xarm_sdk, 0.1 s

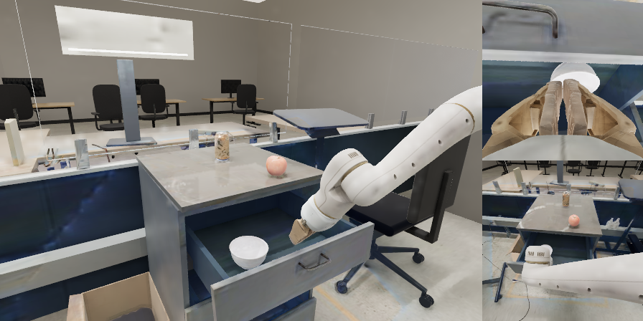R 474 101 -74, 53 6 -85, 0 100 7, 0. Camera 51 634 350, 75 -60 -28, -62 -78 1
arm.set_servo_cartesian([473.9, 101.0, -74.4, 175.0, 31.7, 177.1])
arm.set_gripper_position(0)

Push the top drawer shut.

arm.set_servo_cartesian([458.8, 109.1, -72.0, 175.6, 33.2, 176.9])
